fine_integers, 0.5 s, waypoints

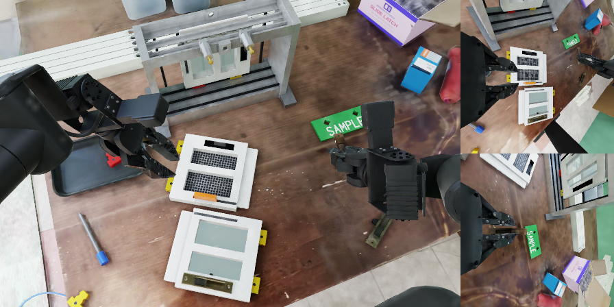R 407 -306 74, 61 -14 -78, -21 -98 2, 21. L 488 59 113, -25 -44 -87, -87 49 0, 32. Camera 155 50 783, 42 -15 -89, -34 -94 0
40738,-30576,7414,28718,-2911,10019,2112,48842,5906,11314,13407,-23043,3635,3160

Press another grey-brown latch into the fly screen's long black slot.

47495,-18896,8459,29277,6231,11171,0,48837,5910,11299,13397,-23042,3644,3238
